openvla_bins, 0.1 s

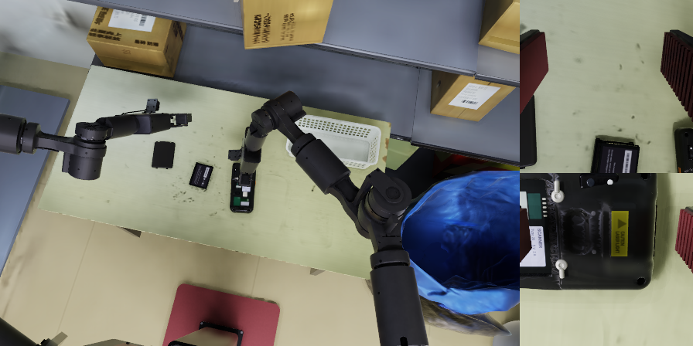R -50 -8 1267, -15 29 94, 6 -95 30, 74. L -226 -151 1154, 29 -19 94, 96 3 -29, 61. Camera 1238, 0 -30 -95

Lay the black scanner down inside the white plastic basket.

129 129 129 128 128 128 219 128 128 128 128 128 128 186
